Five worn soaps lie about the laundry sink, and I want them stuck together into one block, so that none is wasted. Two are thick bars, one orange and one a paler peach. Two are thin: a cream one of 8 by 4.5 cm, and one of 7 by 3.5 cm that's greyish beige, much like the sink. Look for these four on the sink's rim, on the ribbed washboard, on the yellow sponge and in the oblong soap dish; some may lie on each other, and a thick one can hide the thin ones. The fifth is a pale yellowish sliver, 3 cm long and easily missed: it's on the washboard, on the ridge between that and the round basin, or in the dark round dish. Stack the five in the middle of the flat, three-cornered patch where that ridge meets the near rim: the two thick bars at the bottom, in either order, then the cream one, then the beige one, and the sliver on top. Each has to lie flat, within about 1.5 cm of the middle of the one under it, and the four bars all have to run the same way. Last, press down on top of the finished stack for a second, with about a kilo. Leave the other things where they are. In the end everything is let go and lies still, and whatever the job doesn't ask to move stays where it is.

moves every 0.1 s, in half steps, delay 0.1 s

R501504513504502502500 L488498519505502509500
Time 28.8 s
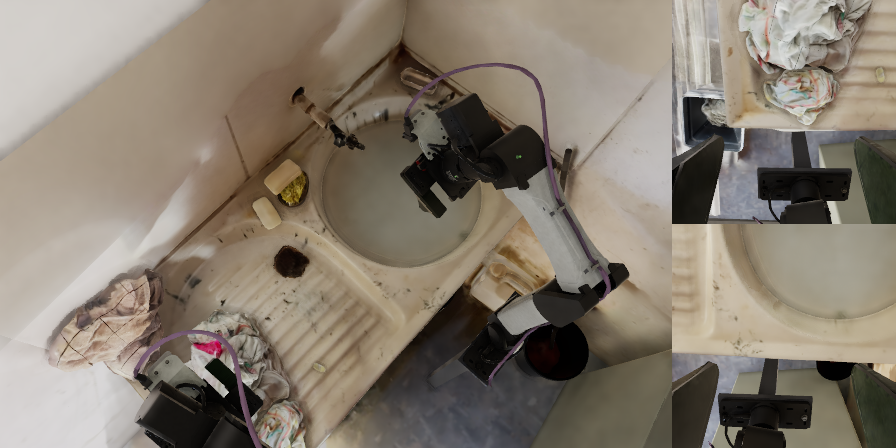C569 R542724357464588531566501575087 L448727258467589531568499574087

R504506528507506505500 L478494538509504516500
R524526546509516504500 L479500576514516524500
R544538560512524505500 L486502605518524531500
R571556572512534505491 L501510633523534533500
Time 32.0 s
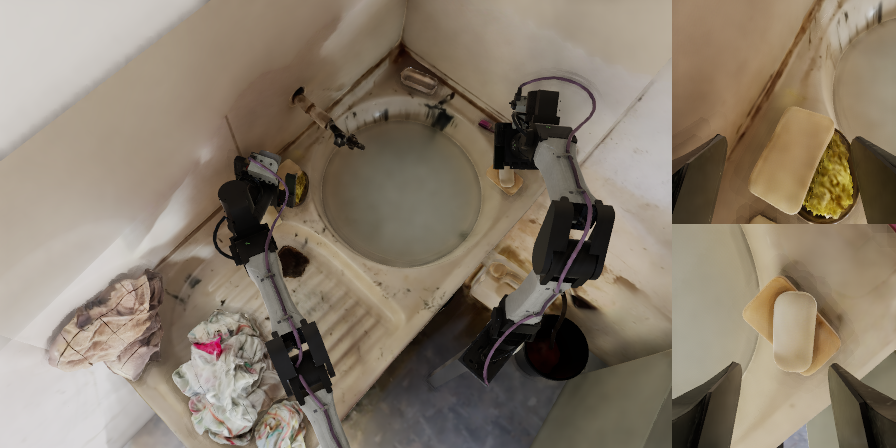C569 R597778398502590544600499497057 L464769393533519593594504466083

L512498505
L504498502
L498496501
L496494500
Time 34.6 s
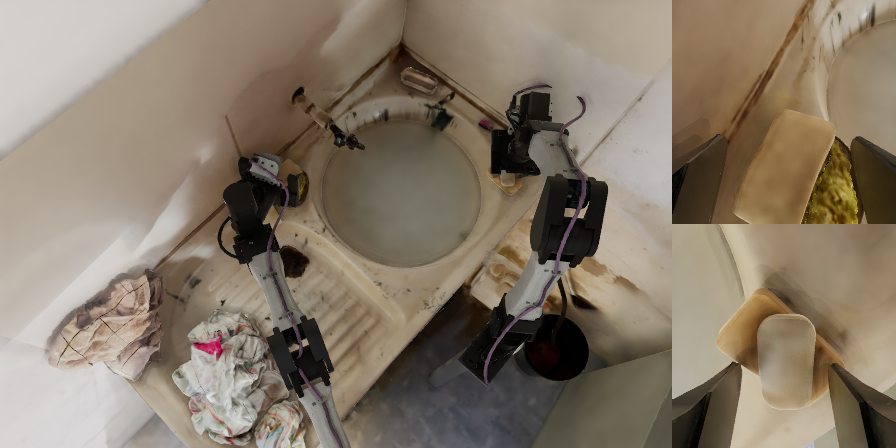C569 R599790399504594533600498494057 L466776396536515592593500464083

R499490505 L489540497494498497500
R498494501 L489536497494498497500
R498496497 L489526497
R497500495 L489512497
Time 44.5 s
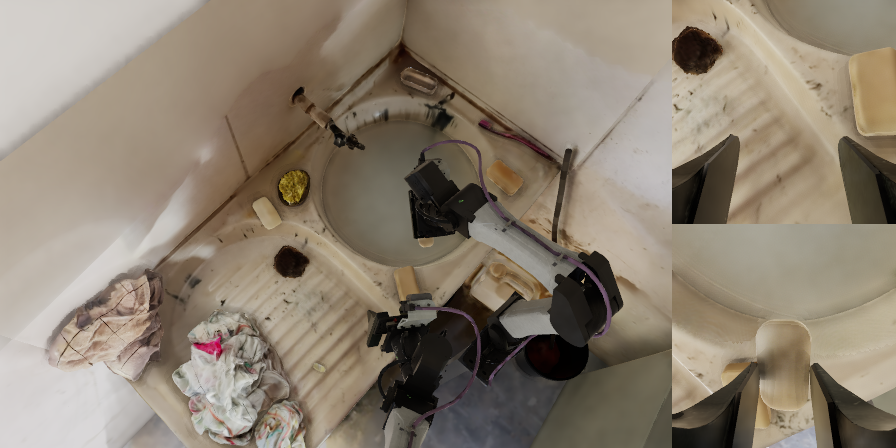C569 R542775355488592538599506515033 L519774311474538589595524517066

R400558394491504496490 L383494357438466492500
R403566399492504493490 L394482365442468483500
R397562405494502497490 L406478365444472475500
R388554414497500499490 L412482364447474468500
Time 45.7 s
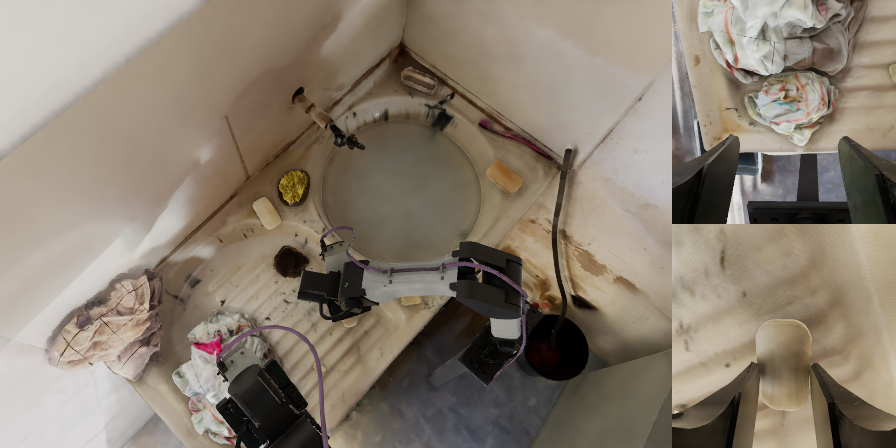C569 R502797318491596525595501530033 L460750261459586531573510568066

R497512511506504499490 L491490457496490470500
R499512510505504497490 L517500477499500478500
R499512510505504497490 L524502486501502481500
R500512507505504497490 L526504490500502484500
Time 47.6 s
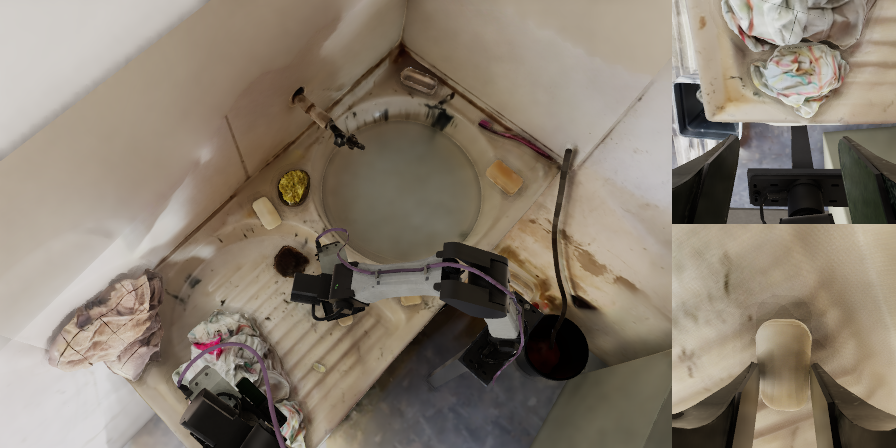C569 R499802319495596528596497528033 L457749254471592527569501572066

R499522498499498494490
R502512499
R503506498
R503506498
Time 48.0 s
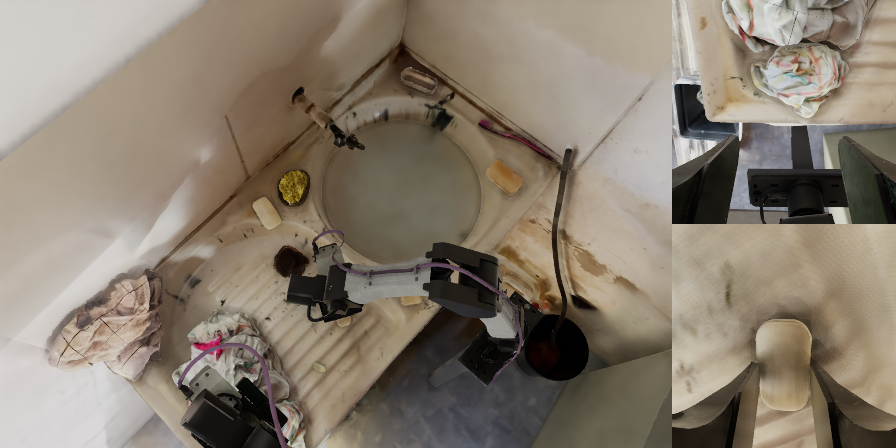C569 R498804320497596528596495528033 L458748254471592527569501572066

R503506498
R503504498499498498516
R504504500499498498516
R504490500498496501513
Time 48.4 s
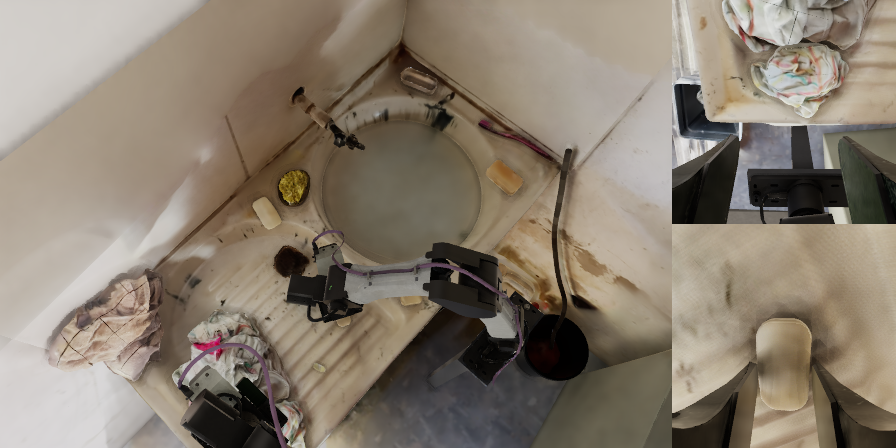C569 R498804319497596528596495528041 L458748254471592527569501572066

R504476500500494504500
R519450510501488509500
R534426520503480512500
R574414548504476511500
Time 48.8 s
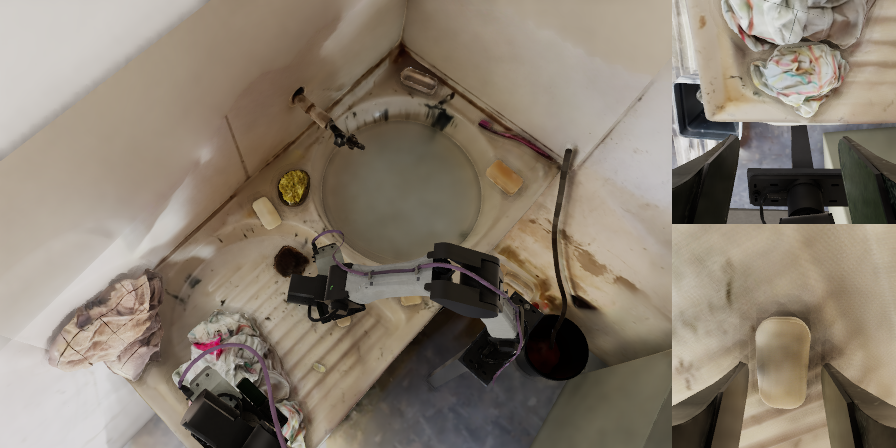C569 R499803320495596528595496531048 L458749254471592527569501572066

R601418576504474507500
R627434597502474499507
R635444598501470495507
R635450591501466495507
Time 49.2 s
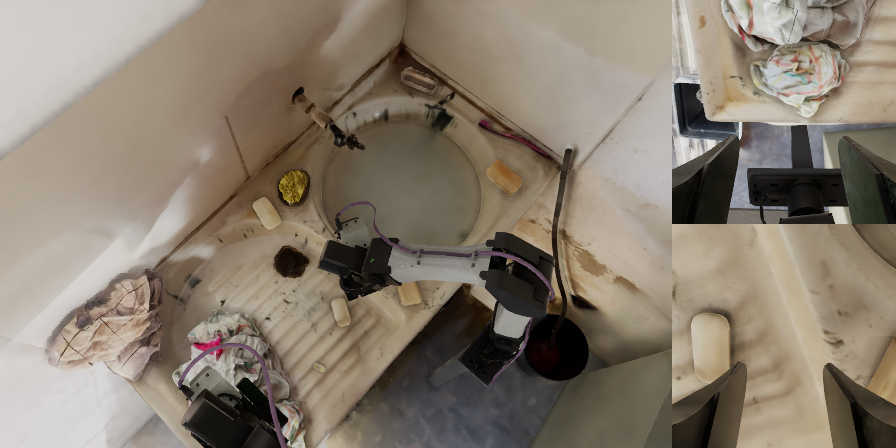C569 R514790333489594531593499538052 L458749254471592527569501572066

R635450586501462497500
R635456586501460497506
R634464585502460496500
R635474582502458496506
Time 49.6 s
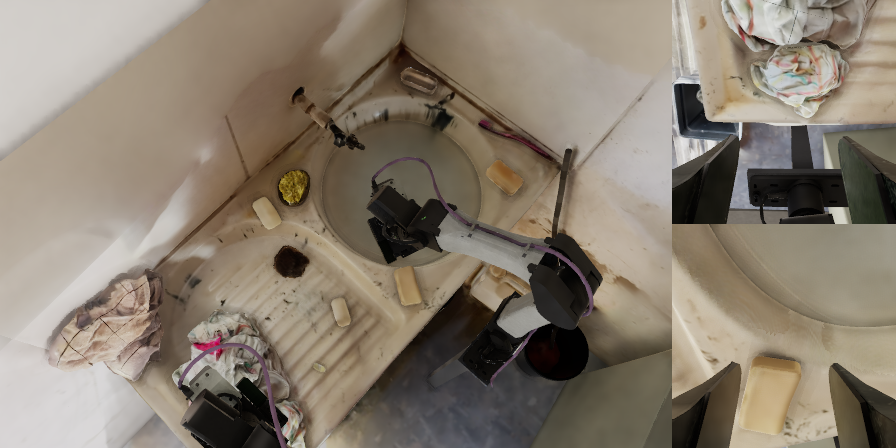C569 R534782352486593534589497545059 L458749254471592527569501572066

R634482580503458498500
R632488581503460498505
R625492585507460500500
R618496589508460502506
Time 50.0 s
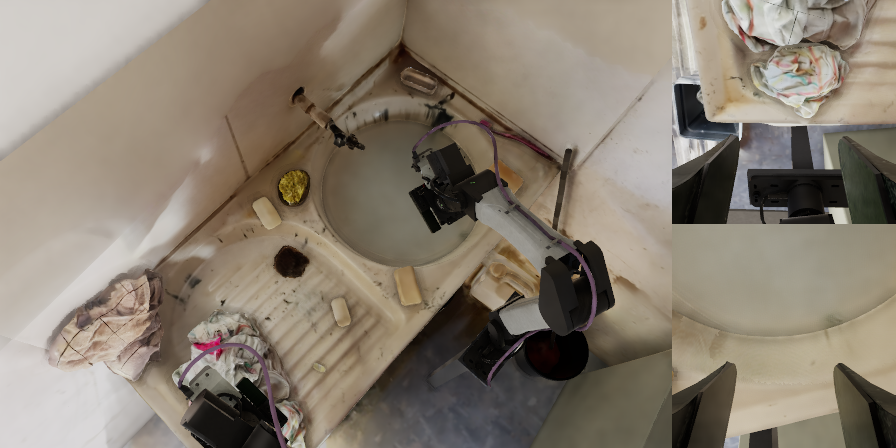C569 R558779368488593535585492552064 L458749254471592527569501572066

R613500601510460506500
R609502610513464506506
R610502612516468507500
R598498605516472507505
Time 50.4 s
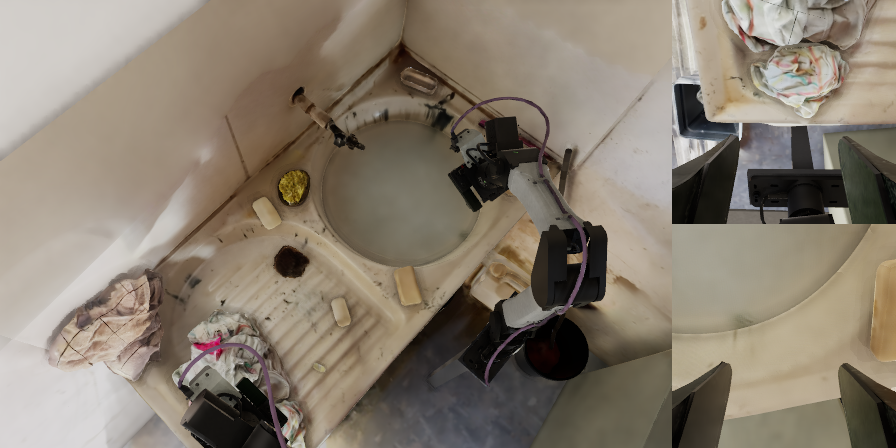C569 R581782383486594532581492559071 L458749254471592527569501572066

R589498599516476507500
R562494575516480507500
R540492553513484506500
R514490529509488508500
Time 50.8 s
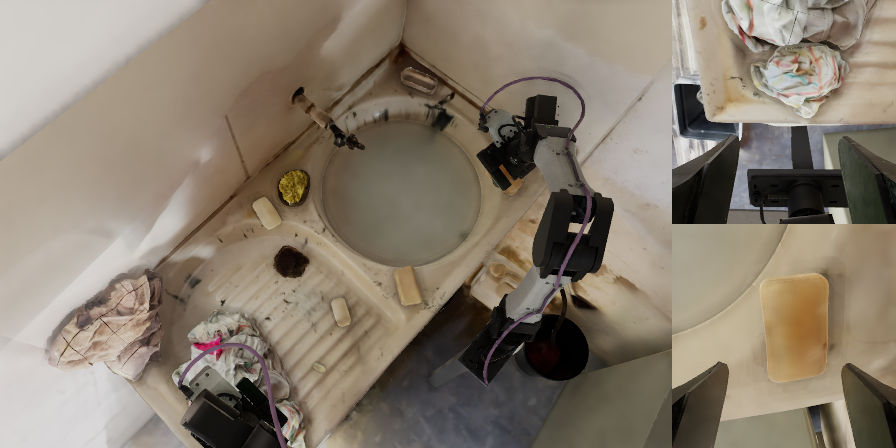C569 R597784396485593535577489563074 L458749254471592527569501572066

R499488519509490508500
R496492509507492508500
R496492505507494508500
R496492505505496509500
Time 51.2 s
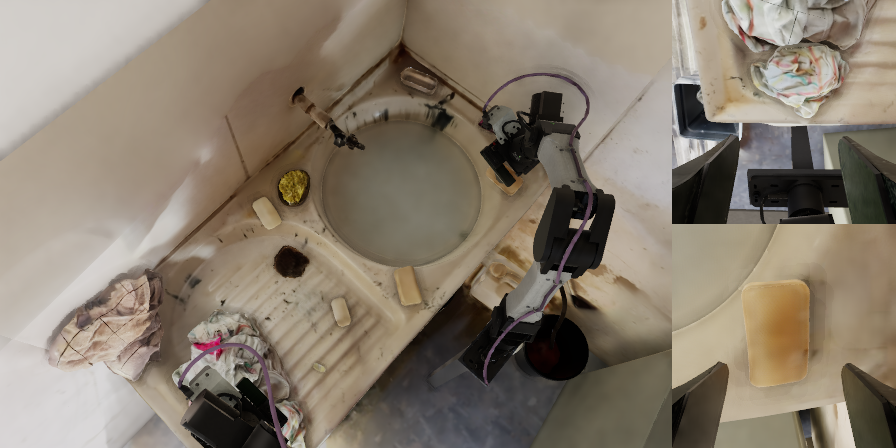C569 R598783399483592536575488565074 L458749254471592527569501572066

R496492505505496509500
R498492504504498507500
R498494504
R498494504
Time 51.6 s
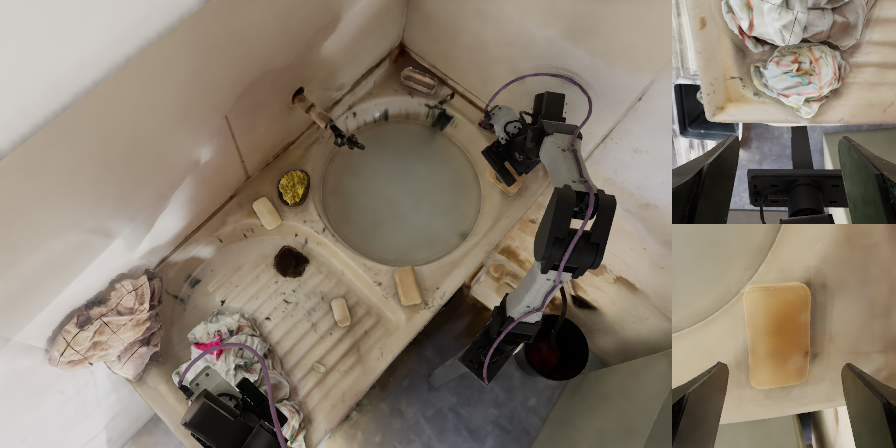C569 R598783399480591536575490566074 L458749254471592527569501572066

R499494503
R502494503
R502494503
R502494503
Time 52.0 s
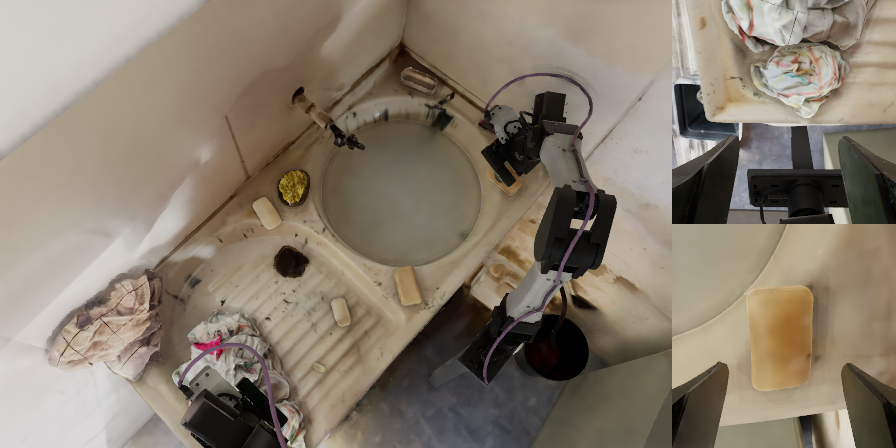C569 R598783399479591537574491566074 L458749254471592527569501572066

R502496503
R502496503
R501496502
R501496502
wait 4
R503508501499500498500
R503516501496500498500
R500542500487500498500
R499566498481500499500
R498578497477500500500
R497578490477500500500
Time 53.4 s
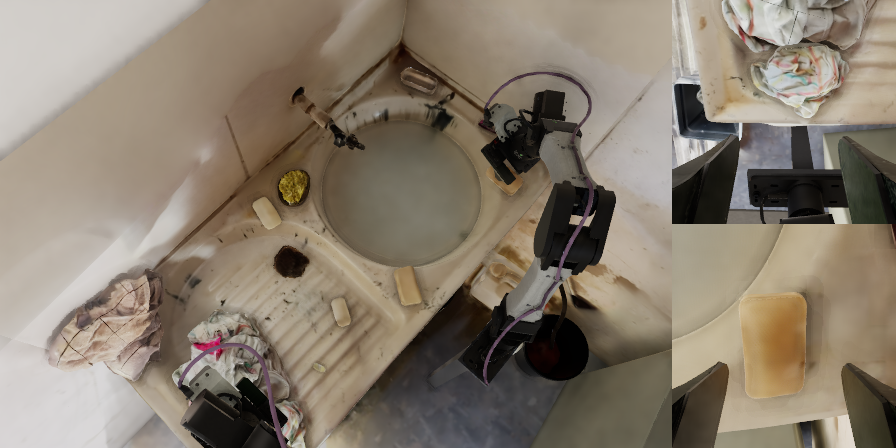C569 R598786400479591535574492566074 L458749254471592527569501572066

R498562492481500499500
R499548494486500499500
R500544496486500499500
R499544491486500499500
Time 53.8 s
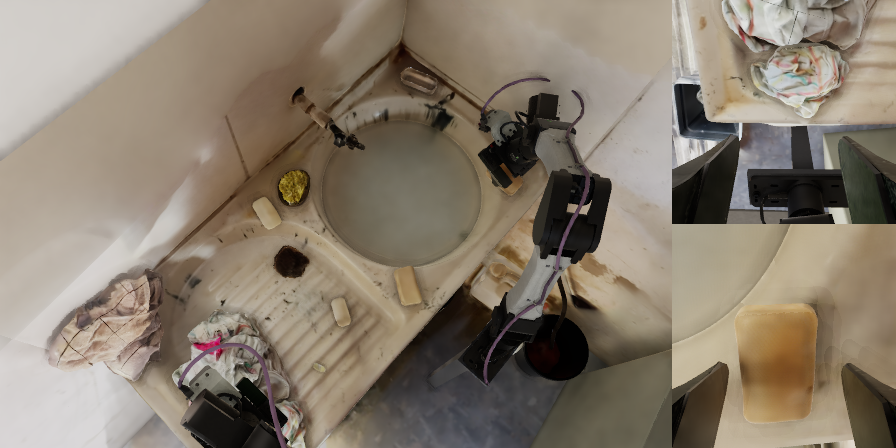C569 R598792400478593529575497567074 L458749254471592527569501572066

R498540489486500499500
R496534486487500498500
R496530486487500498465
R496530486487500498465
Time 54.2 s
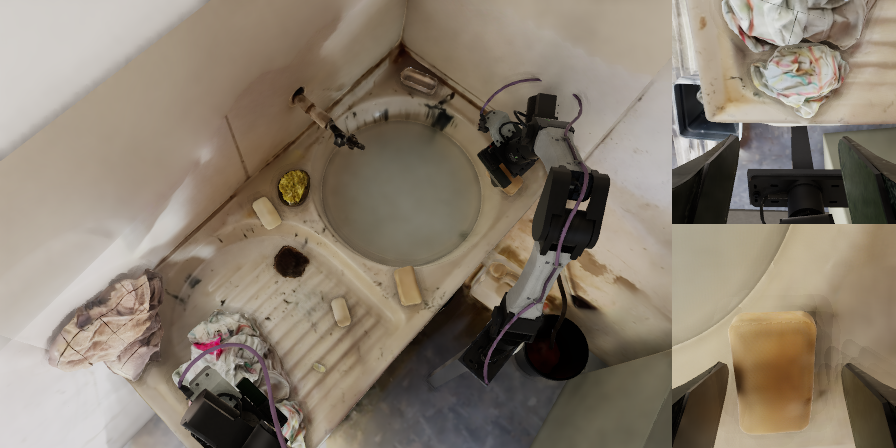C569 R598794401478594528575498567068 L458749254471592527569501572066

R499530487487500498479
R498530485488500500491
R498516485492502498491
R497504483496502498491
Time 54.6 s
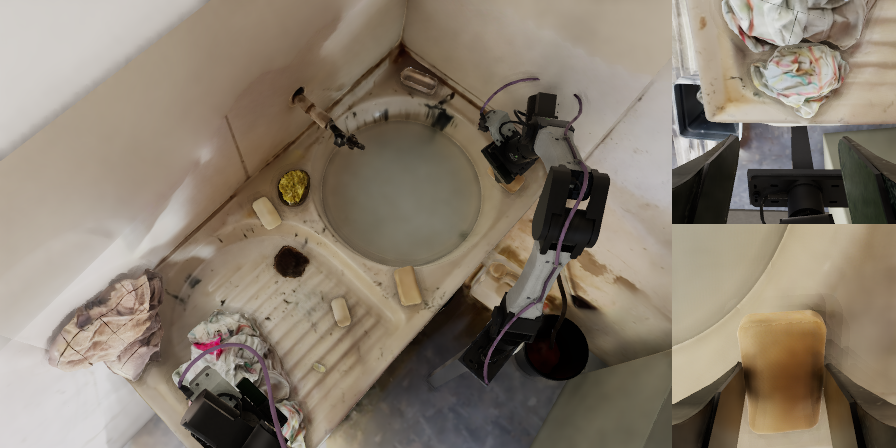C569 R599794401478594528575498567049 L458749254471592527569501572066

R493474479502508499490
R489446472509514499490
R463436443509522504490
R437434419507526508490
R410454392499530514490
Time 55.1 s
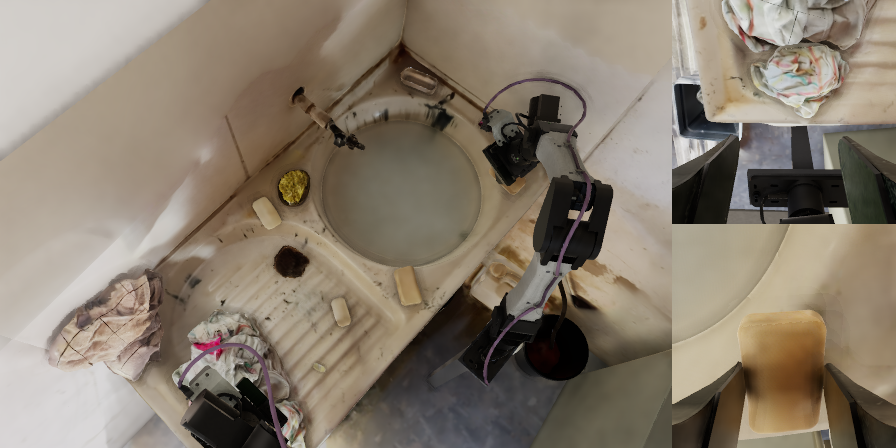C569 R596788397480592532579496562049 L458749254471592527569501572066

R399474376492534518490
R399486369490538519490
R401488368490542519490
R404490373492546518490
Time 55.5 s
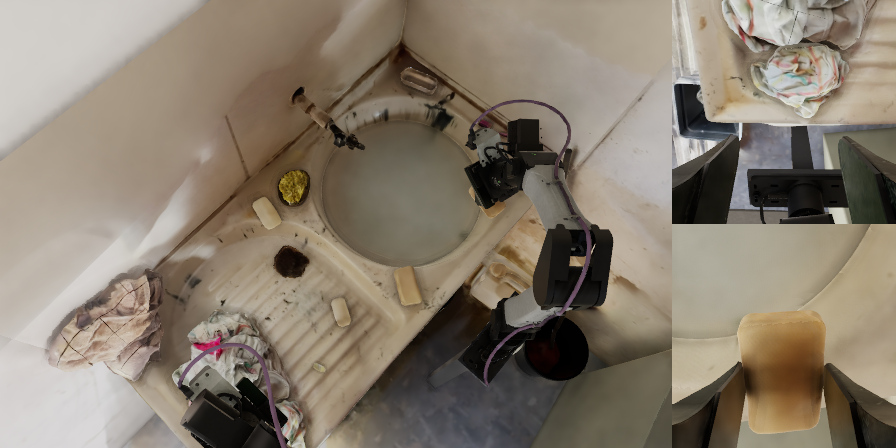C569 R580782378476591534585503552049 L458749254471592527569501572066

R407492374494548517490
R410500376495552519490
R416504378497556518490
R418508381499554519490
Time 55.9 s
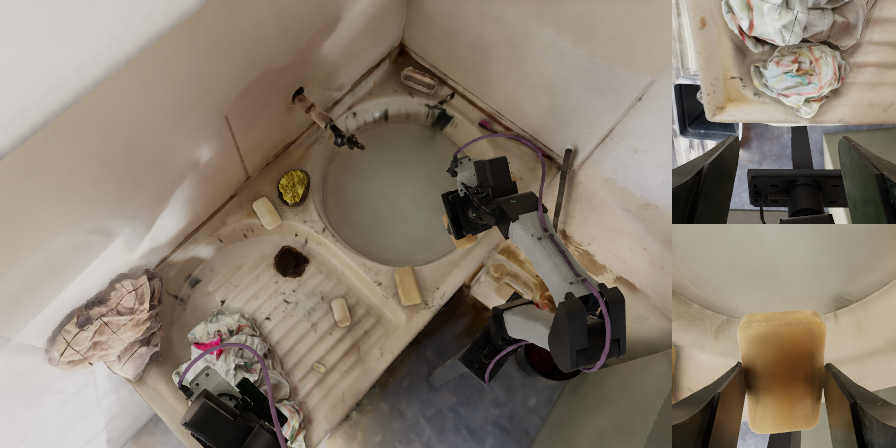C569 R562778359472588539591511540049 L458749254471592527569501572066

R417510384499552519490
R421516386496536514490
R426524391495524507490
R452540428490522490490
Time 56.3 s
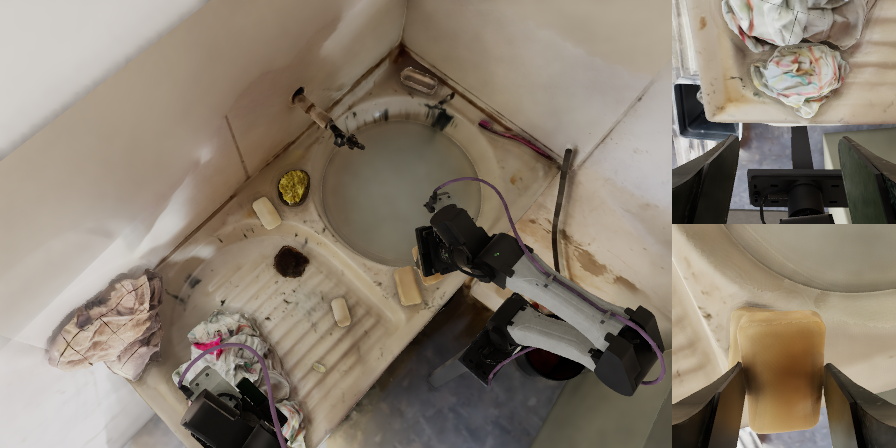C569 R543777338465584542592521534049 L458749254471592527569501572066

R476554463488522475490
R498552501490524471490
R499534510495518475490
R499506510503512489490
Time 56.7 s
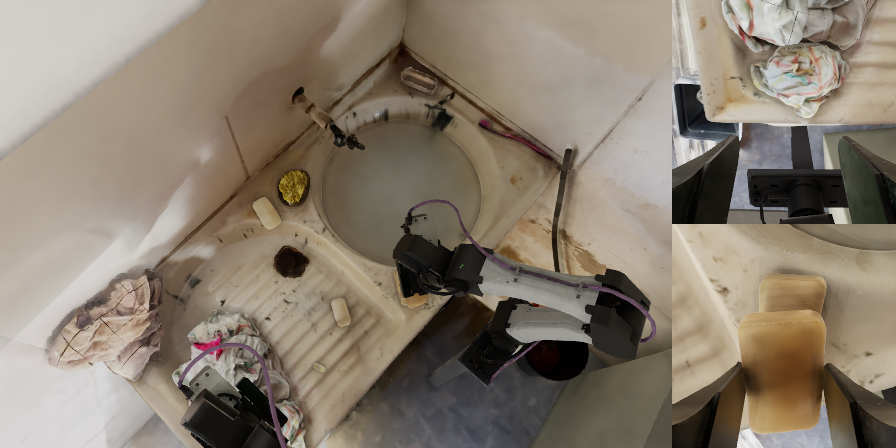C569 R537785330477591536595513528049 L458749254471592527569501572066

R501496509506508494490
R507498505504506495490
R511502503503504494490
R510502501503504494490
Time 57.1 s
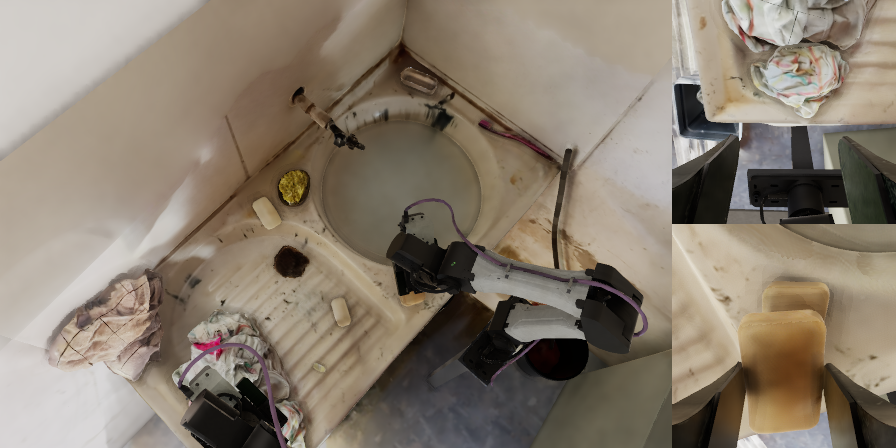C569 R536785331479591536596512526049 L458749254471592527569501572066

R510502501503504494490
R510502501501502495490
R508502502
R507500500
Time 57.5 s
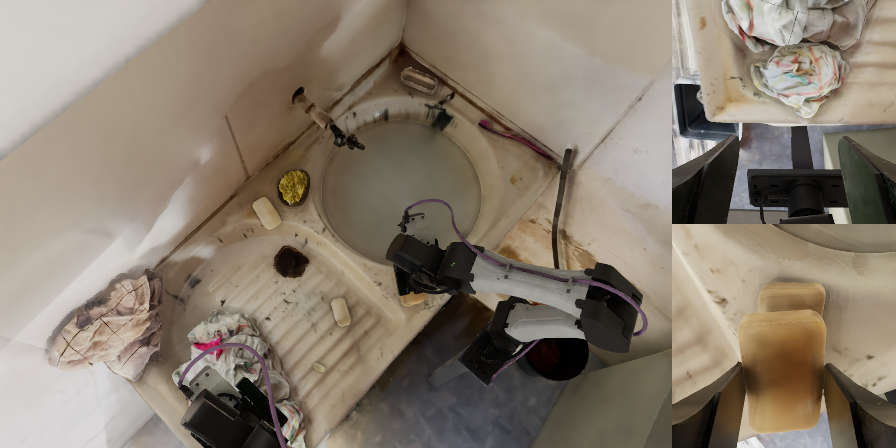C569 R537785331480591538596511525049 L458749254471592527569501572066

R504500500
hold
hold
hold
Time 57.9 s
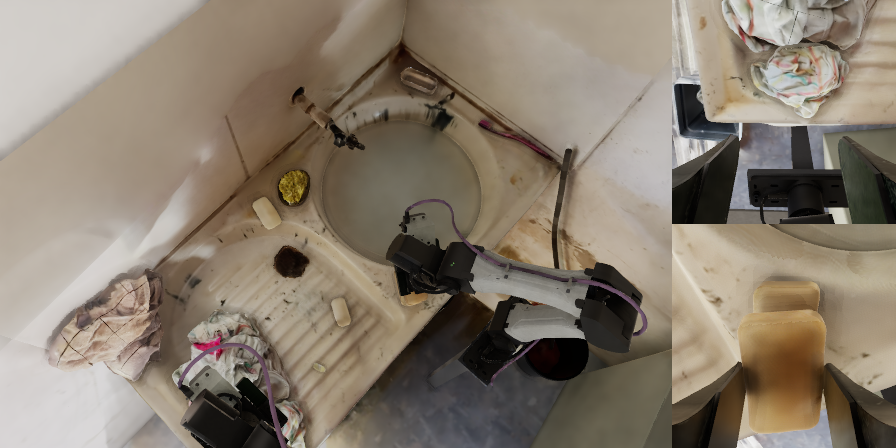C569 R537786331482591538597509524049 L458749254471592527569501572066

hold
R495506507498502497490
R491512512497504490490
R491516512496504489490
R496516509495504491490
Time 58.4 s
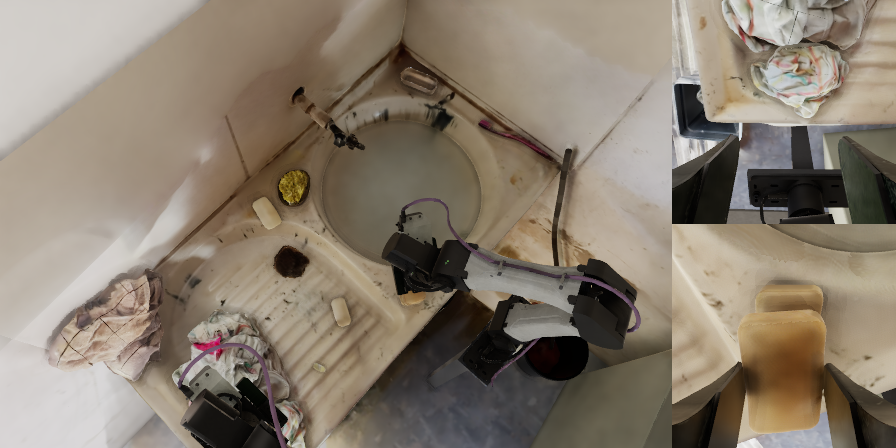C569 R536787332484592537597507524049 L458749254471592527569501572066

R501514506496504493490
R503514505497504495490
R502510503
R502506503
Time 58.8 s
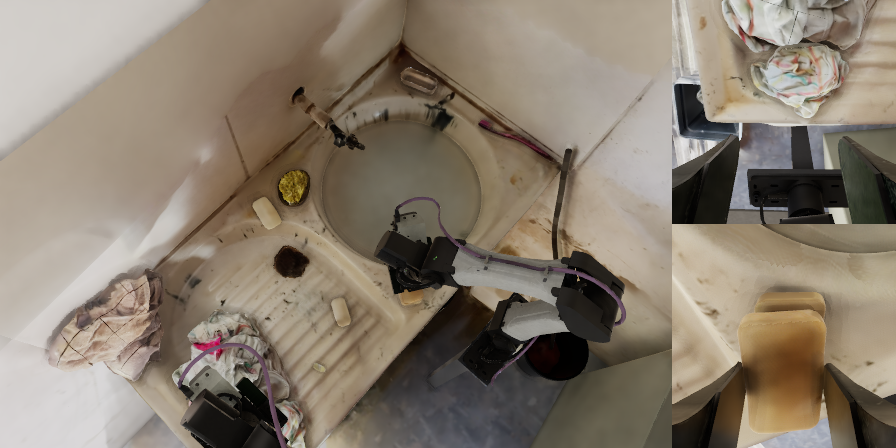C569 R536789332489593535597503524049 L458749254471592527569501572066

R500504504
R500502504
R500502504500502500516
R500500504500502500516
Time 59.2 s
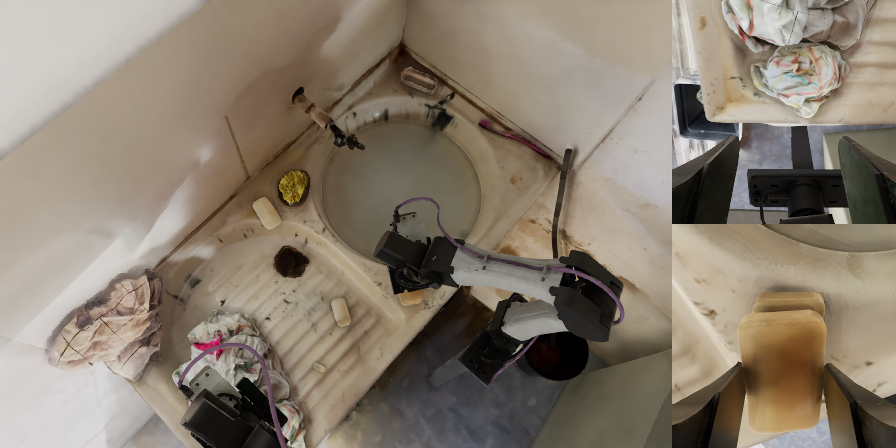C569 R536789332489593535597503524051 L458749254471592527569501572066

R502490503503502505513
R503482501504502511500
R502454503514500524500
R500428507521498536500
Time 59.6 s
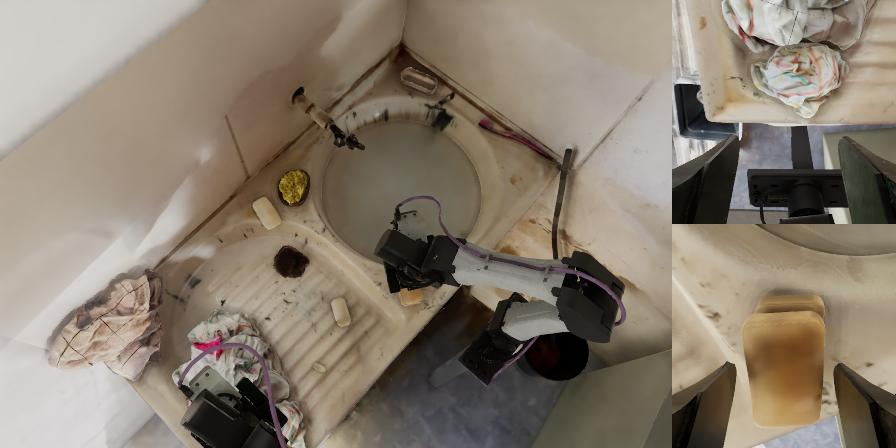C569 R535787333486592536597505523064 L458749254471592527569501572066

R478420517524494530500
R459430528523490519500
R420438546520486502500
R390432558521482497500
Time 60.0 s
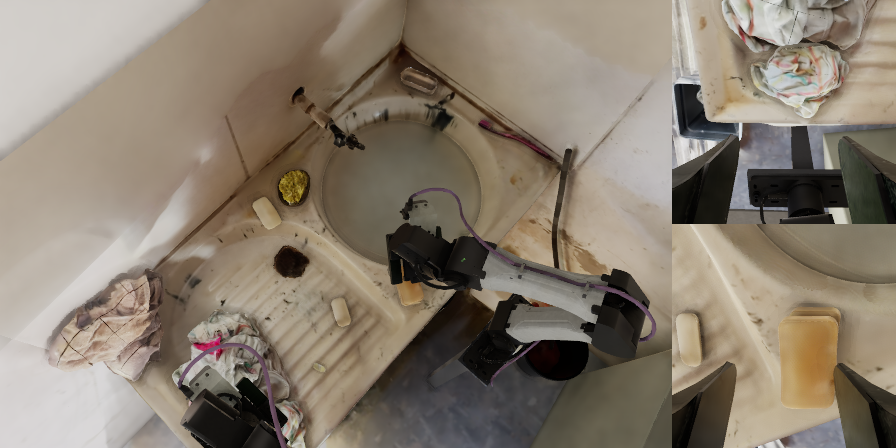C569 R531774337472584546595519524064 L458749254471592527569501572066

R366428568524480498500
R361432568527478498500
R356450571528478500500
R350464572529478502500
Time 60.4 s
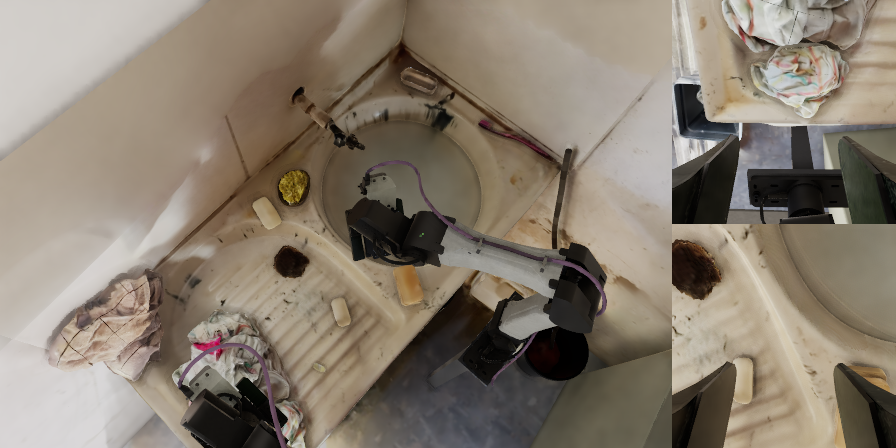C569 R510763349470580552594515531064 L458749254471592527569501572066

R346492573530478504500
R343510572530478504500
R348534569528478505500
R350548568528478505500
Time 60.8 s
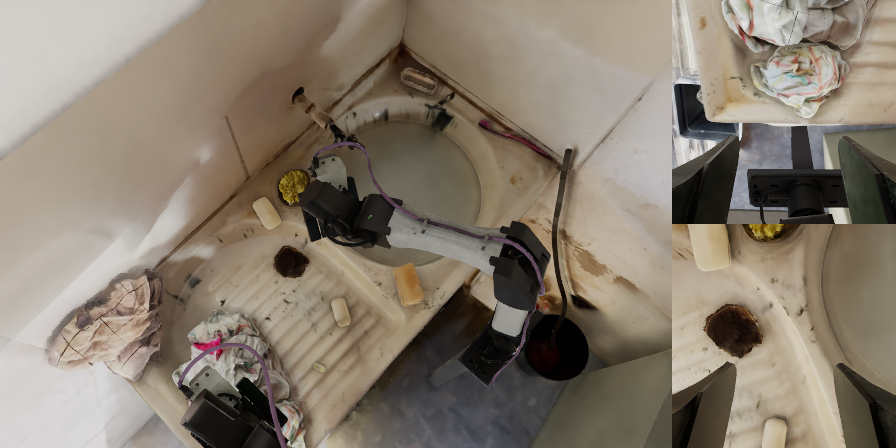C569 R485765362466574559591509541064 L458749254471592527569501572066

R359564563526480506500
R363572558524480505500
R375566551522482506500
R387556544520484507500
